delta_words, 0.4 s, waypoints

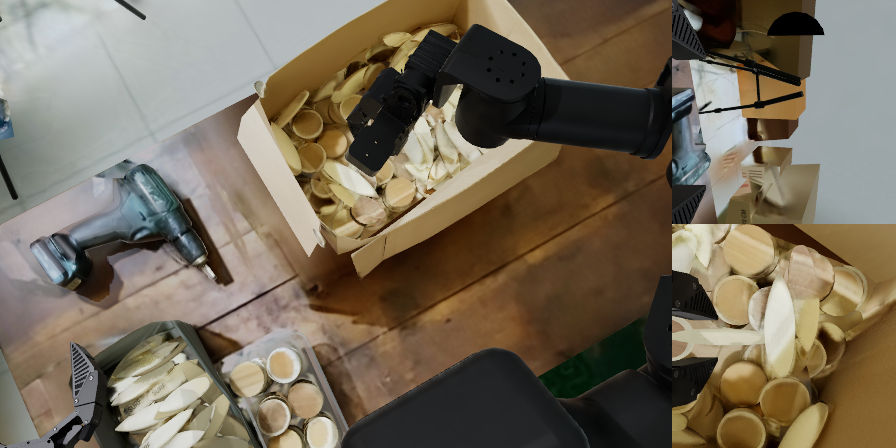R 56 992 354, -16 99 0, -82 -14 56, 36. L -359 786 27, -21 26 94, 97 -3 23, 108. Camera 1025, 0 98 21, 100 0 0

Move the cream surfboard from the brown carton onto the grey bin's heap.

R left 1 down 5 tipaway 0 close 36
